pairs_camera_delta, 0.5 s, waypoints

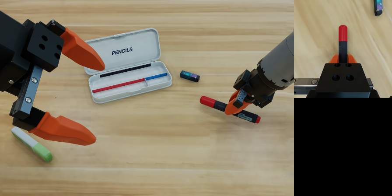R 179 19 597, -35 49 80, 49 -63 60, 18. L -61 -1 306, 67 43 61, 2 -82 57, 91. Camera 488, -2 -70 -72

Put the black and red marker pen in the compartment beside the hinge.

R: position x=-125 y=-78 z=+63 rotation rx=+15.7 ry=-17.7 rz=-20.1 grip=-18
